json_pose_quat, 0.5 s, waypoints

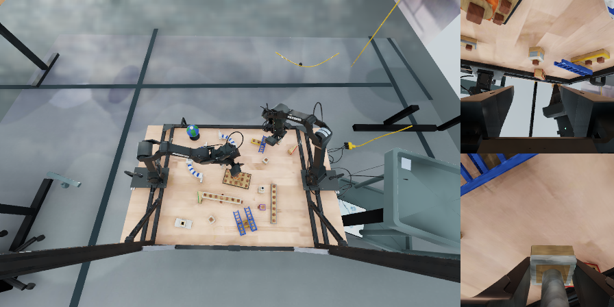R 237 -272 81, -21 -23 -95, 73 -68 1, 31. L 84 -29 132, 21 -77 -61, 94 33 -10, 54. Camera -290 22 1046, 41 1 -91, 2 -100 0
{"right": {"position": [0.237, -0.272, 0.081], "rotation": [0.066, 0.906, 0.392, -0.145], "gripper": 0.031}, "left": {"position": [0.084, -0.029, 0.132], "rotation": [0.334, 0.499, 0.745, -0.290], "gripper": 0.054}}

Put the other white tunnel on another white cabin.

{"right": {"position": [0.168, -0.212, 0.081], "rotation": [0.060, 0.910, 0.381, -0.151], "gripper": 0.000}, "left": {"position": [0.128, 0.049, 0.121], "rotation": [0.296, 0.439, 0.824, -0.202]}}
